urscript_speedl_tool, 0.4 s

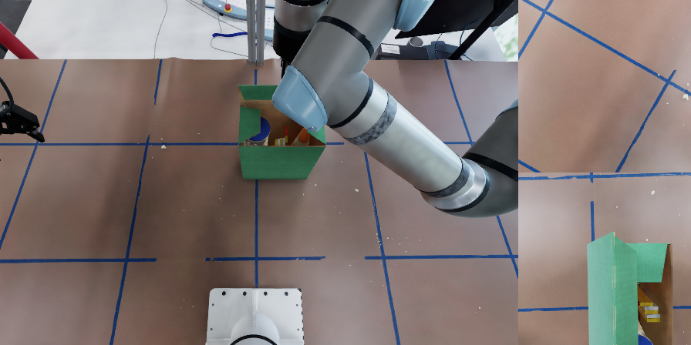R 63 433 358, 0 100 2, 0 2 -100, 25. L -503 470 230, 0 100 1, 87 0 50, 88. Camera 796, 1 94 35, 100 -1 0

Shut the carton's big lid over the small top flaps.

speedl(in_tool([0.000, 0.001, -0.001, 0.00, 0.00, 0.00]), a=5) # right
rq_move(185) # right
speedl(in_tool([0.000, 0.000, 0.000, 0.00, 0.00, 0.00]), a=5) # left
rq_move(1) # left
